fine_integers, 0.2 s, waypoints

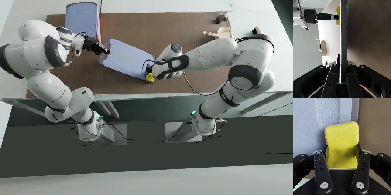R 276 -42 33, 7 37 -93, -19 -91 -37, 51. L 405 249 137, -15 -90 -40, 6 40 -92, 9. Camera -289 23 1041, 36 -2 -93, -4 -100 1
27608,-4192,3257,-27437,2857,-462,5110,40489,24897,13697,-2028,-25502,16623,870

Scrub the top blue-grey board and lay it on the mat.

29397,-10035,7506,-27478,2819,-276,1150,40359,24990,16670,-2008,-25502,16680,0
